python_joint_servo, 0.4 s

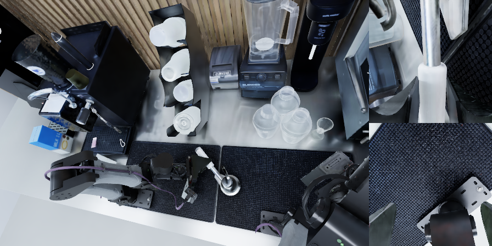R joints -32 39 66 -83 3 13, 94 -370 237, 44 -34 -83, -69 -71 -8, 87. L joints -60 90 16 47 17 84, 168 -11 57, 18 -88 -44, -32 37 -87, 27. Camera 7 -201 810, 38 36 -85, 18 -93 -32
right.servo_j([-0.560, 0.680, 1.148, -1.454, 0.048, 0.219])
right.gripper.move(0.087)
left.servo_j([-1.045, 1.571, 0.276, 0.818, 0.292, 1.472])
left.gripper.move(0.027)

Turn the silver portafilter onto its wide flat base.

left.servo_j([-1.037, 1.581, 0.277, 0.785, 0.308, 1.471])
left.gripper.move(0.046)
